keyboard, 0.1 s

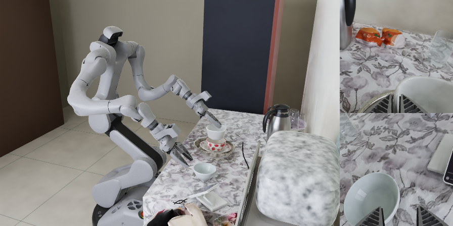R 88 751 1370, 67 74 -8, -41 28 -87, 40. L 286 700 1710, 69 57 -44, -38 -23 -89, 7. Base. Camera 865, 0 34 94, 100 0 0

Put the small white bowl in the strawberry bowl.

L> f7 s1 x7
